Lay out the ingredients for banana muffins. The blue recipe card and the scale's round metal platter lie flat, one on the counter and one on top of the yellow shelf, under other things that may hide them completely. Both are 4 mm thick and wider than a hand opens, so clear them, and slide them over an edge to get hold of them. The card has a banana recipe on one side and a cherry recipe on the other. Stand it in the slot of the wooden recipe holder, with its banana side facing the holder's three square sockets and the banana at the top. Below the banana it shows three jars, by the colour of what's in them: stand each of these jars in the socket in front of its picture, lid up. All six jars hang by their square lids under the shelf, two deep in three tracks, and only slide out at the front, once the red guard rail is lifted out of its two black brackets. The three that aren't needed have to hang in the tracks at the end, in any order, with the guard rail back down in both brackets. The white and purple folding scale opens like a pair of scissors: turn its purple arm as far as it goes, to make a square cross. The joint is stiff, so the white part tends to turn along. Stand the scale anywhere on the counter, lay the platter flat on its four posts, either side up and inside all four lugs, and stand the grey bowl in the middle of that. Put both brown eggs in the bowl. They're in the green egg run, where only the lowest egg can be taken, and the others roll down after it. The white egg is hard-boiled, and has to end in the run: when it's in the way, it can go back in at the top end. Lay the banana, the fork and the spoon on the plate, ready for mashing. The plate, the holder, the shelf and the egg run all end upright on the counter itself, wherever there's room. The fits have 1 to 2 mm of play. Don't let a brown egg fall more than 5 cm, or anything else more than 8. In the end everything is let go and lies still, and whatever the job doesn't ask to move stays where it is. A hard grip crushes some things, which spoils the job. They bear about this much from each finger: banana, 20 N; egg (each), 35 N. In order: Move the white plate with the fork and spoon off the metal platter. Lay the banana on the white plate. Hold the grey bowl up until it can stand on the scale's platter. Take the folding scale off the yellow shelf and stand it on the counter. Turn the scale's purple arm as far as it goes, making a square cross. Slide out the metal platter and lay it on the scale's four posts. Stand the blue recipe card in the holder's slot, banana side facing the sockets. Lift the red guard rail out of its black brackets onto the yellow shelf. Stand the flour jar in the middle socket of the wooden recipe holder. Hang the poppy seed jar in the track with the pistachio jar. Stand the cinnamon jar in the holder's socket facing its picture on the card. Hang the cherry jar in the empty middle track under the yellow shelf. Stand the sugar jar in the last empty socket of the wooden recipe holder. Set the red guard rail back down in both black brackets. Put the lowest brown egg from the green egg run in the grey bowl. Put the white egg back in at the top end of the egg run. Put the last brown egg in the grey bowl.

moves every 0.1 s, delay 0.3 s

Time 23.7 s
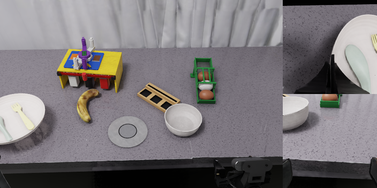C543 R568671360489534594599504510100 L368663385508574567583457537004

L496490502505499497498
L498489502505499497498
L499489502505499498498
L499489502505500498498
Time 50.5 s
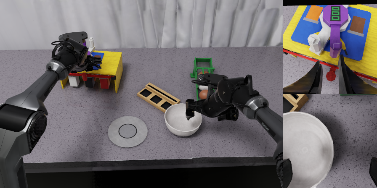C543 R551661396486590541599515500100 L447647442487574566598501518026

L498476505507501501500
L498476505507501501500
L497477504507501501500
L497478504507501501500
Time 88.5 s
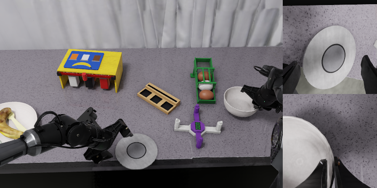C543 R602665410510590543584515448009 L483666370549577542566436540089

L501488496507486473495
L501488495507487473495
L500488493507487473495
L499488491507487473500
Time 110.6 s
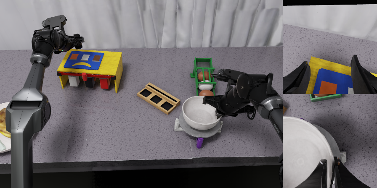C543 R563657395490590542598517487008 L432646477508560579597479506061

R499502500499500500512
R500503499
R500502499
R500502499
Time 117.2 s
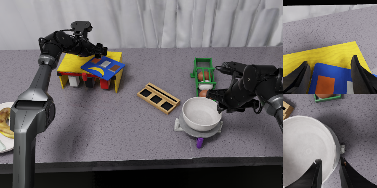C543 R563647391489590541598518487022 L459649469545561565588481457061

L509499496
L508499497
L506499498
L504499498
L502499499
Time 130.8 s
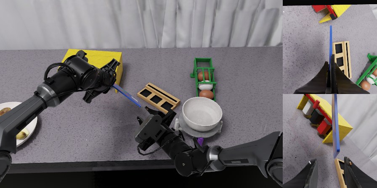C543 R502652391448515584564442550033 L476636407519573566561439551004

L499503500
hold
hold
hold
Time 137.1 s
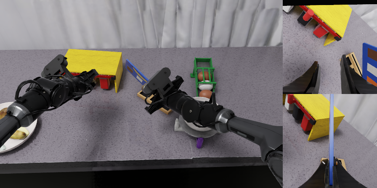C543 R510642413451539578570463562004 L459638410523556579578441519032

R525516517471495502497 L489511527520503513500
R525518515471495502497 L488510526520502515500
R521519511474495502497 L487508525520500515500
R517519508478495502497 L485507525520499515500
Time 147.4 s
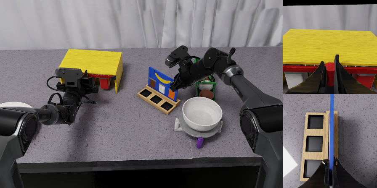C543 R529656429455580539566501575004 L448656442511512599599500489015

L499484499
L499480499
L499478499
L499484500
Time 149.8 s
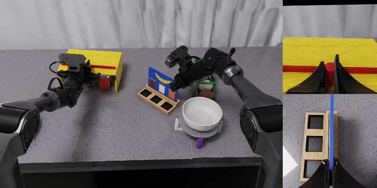C543 R529656429455580539566501575004 L449651451511521597599500489015

L498502500
L498503500
L499502500
hold
hold
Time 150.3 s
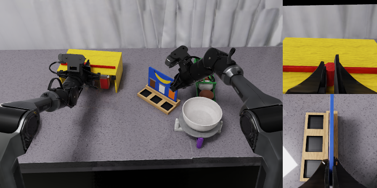C543 R529656429455580539566501575004 L449651451511520597599500489015

hold
R500501500500500500521 L500500500500501501517
R500500500500500500521 L500501500500501501517
R500499500500500500515 L500501500500500500513
R499494502
R498492502
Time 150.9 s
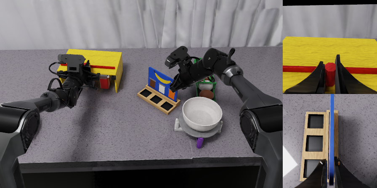C543 R529658428455581538566501575015 L449651451511520597599500489023

R499493502
R499494501
R505484495 L499499485
R512473490 L498496470
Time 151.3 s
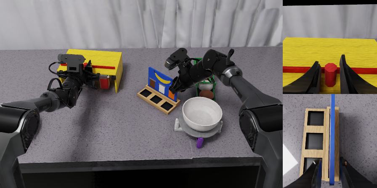C543 R529658428456581538566501575023 L449651451511520597599500489030

R512474490 L498494471
R518474485500503500500 L495494470502501501500
R522478480499506500500 L492500468502501502500
R526479476497508499500 L488506463
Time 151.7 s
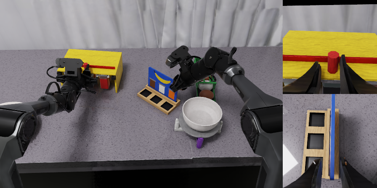C543 R530653427455581538566501575023 L447652445510522597600499490030

R521487481497506499500 L491505473
R525493479497509499500 L486513483500500501507
R531498475498512500500 L482522489500500501507
R537500472498515500500 L477531490
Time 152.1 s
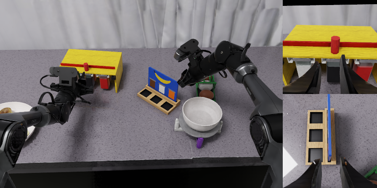C543 R536646422457581541570500572023 L444653435510521597599501490030

R527500482499511500500 L485524494
R527500483500512500500 L489523510
R529501480501513500500 L490522524501501499500
R535501475501516500500 L488524534503501498500
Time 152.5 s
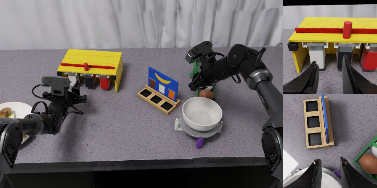C543 R544643414462581544577501564023 L438659430509520598600502491037

R526502484500512500500 L491514525503500498500
R527502484501513500500 L495508523503501499505
R530503481501514500500 L497504524504501499505
R533503478501516500500 L497504526504501499500
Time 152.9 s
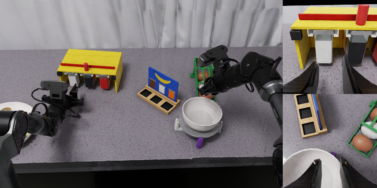C543 R553641406468580550585501553023 L434667436510520598599501490037

R535502477502517500500 L497502518503501499500
R536503477503519500500 L499499510
R532504482503517500500 L499496505
R533504482504517500500 L500495503
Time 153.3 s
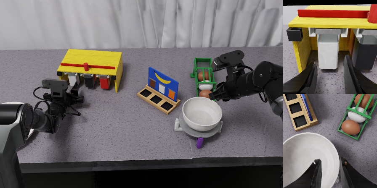C543 R561639398475579556591500541023 L433670443511517598599501489041

R536503480505519500500 L499495503
R531504485503516499500 L499496503
R530504485503517500500 L499496503
R530505485503517500500 L500498502
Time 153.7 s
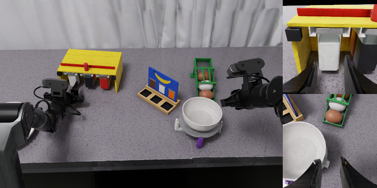C543 R571636388487574566598499521023 L433670444511517598599501488041

R527506488503515500500
R525506491502514500500
R523507493502512500500
R522507495501512500500
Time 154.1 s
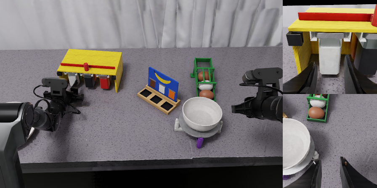C543 R578635380497570571600499505023 L433669445511515598599500488041

R520507497501510500500
R517507499500509500500
R515507502499507500500
R514508503499506500500
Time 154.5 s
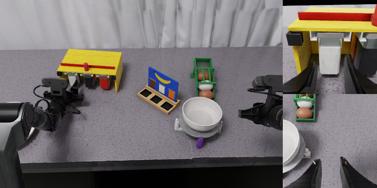C543 R582634376504568573600499495023 L433669445511515598599500488041

R515508502499506500500
R516509501499507500500
R515508501499507501500
R512509504499505501500
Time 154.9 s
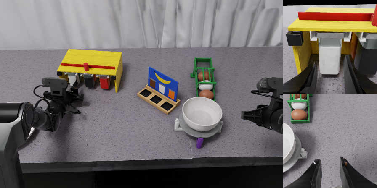C543 R584634374508566574599500490023 L433669445511515598599500488041

R511509506498504501500
R509509508498503501500
R509508508498502501500
R509508508498502501500
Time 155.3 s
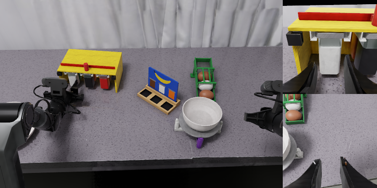C543 R586634372511565575599500485023 L433669445511515598599500488041

R509508508497502500500
R507507507
R506505506
R504504504
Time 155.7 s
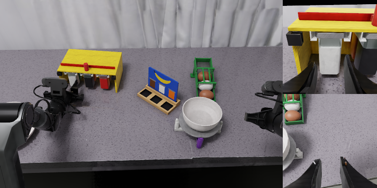C543 R586634372512565575599501484023 L433669445511515598599500488041

R502502502
hold
hold
hold
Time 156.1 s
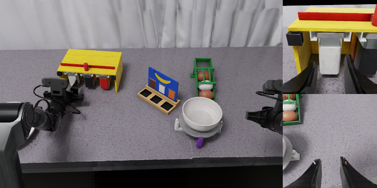C543 R588635374513566574598500482023 L433669445511515598599500488041

hold
L500500503
L500500507
L502500511
L503501513
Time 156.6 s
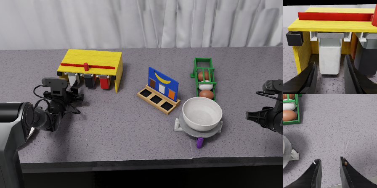C543 R588635374513566574598500482023 L433669445511515598599500488041

L503501513
L504501511
L504501508499501499500
L504500507
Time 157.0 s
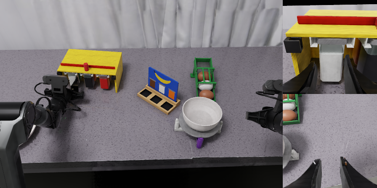C543 R588635374513566574598500482023 L433669449511515598599501489041

L504500507
L504499508
L505499508
L505499505
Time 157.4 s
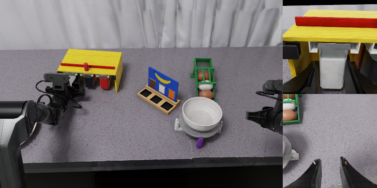C543 R588635374513566574598500482023 L433669452511515598599500489041

L505499502
L505499500
L505499499
L504499499
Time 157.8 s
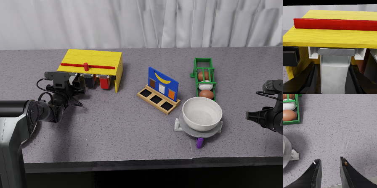C543 R588635374513566574598500482023 L432670454511515598599500489041

L503498499
L501498500
L500498500
L500498500
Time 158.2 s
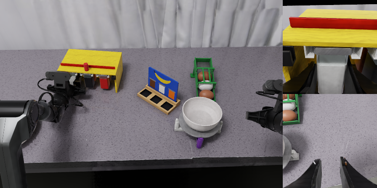C543 R588635374513566574598500482023 L434670454512516598599500488041

L500498500
L500498500
L500498500
L500498500
L500498500
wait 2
L500499500500499500460
L500500500500499500460
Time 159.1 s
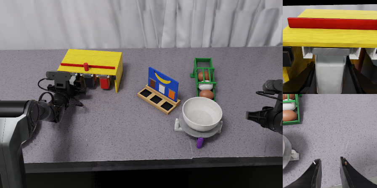C543 R588635374513566574598500482023 L434670454512516598599500488041

L499500500500500500470
L499500500500500500469
L500500500500500500469
L498501496
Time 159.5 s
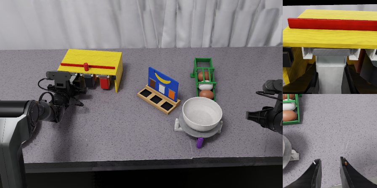C543 R588635374513566574598500482023 L434670454512516598599499488032

L496502491
L495502485
L495502481
L496502479
L496503479
L496502474
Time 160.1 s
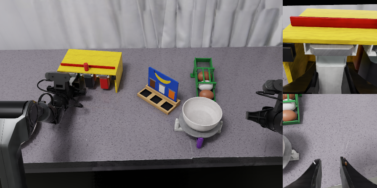C543 R588635374513566574598500482023 L434670451512516598599499488032

L497502470
L512500474501504501490
L527495481503508501490
L539493486504511500490
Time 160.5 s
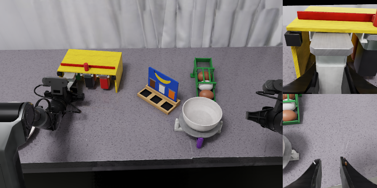C543 R588635374513566574598500482023 L433670443512517598599498488032

L533494490503510500490
L534496491502510500490
L537498492501511500490
L543498491500512500490
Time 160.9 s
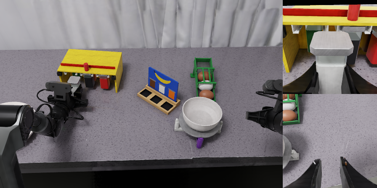C543 R588635374513566574598500482023 L442669438520516597598500480032

L535500492500510500490
L535499493500509500490
L537498493500509499490
L543497493500510499490
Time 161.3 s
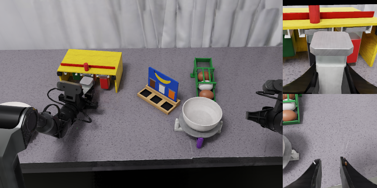C543 R588635374513566574598500482023 L454668435531516594595501468032

L533497495501508499490
L533496495501508499490
L536497494501508499490
L542497493500510499490
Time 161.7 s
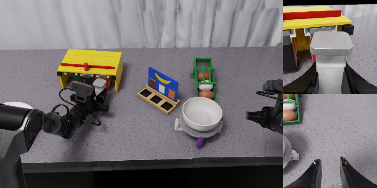C543 R588635374513566574598500482023 L466668433541516590591501459032

L533499495500508499490
L533501496499506498490
L536502495499506498490
L542501494498506498490
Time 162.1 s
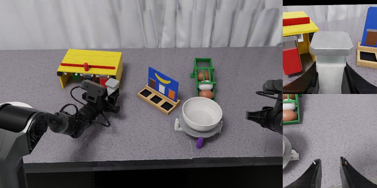C543 R588635374513566574598500482023 L478665430549515586587502450032

L544499494499507498490
L543499494499507498490
L543498493499508499490
L532499495499506499490
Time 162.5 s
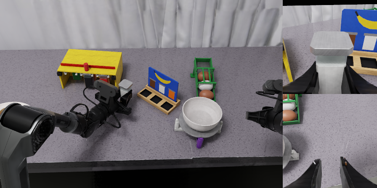C543 R588635374513566574598500482023 L489665428555516582583501444032

L529499502499504499490
L527499507500504499490
L527499509500504499490
L523498508500503499490
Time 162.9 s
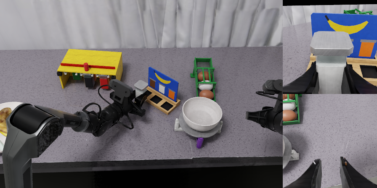C543 R588635374513566574598500482023 L502664426562516577578500437032

L519498506500503500490
L515498505
L512500505
L509501505
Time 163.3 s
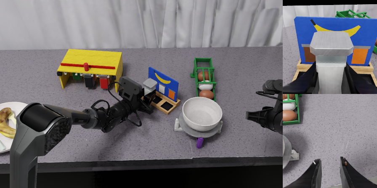C543 R588635374513566574598500482023 L510664428564517575576500435032

L508502506
L507502507
L506502507
L505500506
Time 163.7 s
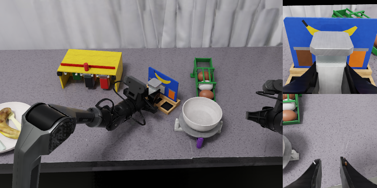C543 R588635374513566574598500482023 L514666430565518574575501433032

L503498504
L502496502
L502495501
L502494501
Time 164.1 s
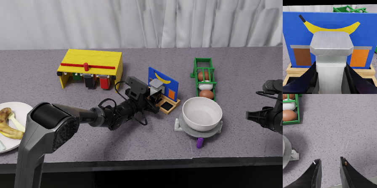C543 R588635374513566574598500482023 L515668431565518573575501433032

L502495501
L501495501
L501496501
L500497501
L500497501
